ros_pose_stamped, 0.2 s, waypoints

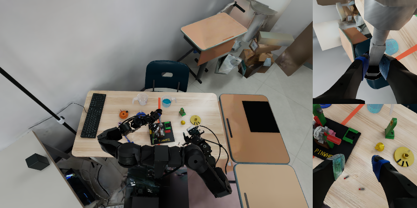R 222 -180 227, 73 38 -56, 53 -84 12, 37. L 328 6 234, 50 -72 -48, -22 43 -88, 14. Camera -172 31 1268, 50 0 -87, 3 -100 2
right_pose: {position: {x: 0.2217, y: -0.1805, z: 0.2267}, orientation: {x: -0.840, y: -0.276, z: -0.462, w: 0.077}}
right_gripper: {position: 0.0370}
left_pose: {position: {x: 0.3281, y: 0.0059, z: 0.2338}, orientation: {x: -0.231, y: 0.829, z: -0.481, w: 0.170}}
left_gripper: {position: 0.0140}

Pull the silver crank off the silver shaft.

right_pose: {position: {x: 0.2213, y: -0.1655, z: 0.2317}, orientation: {x: -0.802, y: -0.343, z: -0.486, w: 0.057}}
right_gripper: {position: 0.0378}
left_pose: {position: {x: 0.3284, y: 0.0068, z: 0.2333}, orientation: {x: -0.236, y: 0.829, z: -0.478, w: 0.168}}
left_gripper: {position: 0.0000}
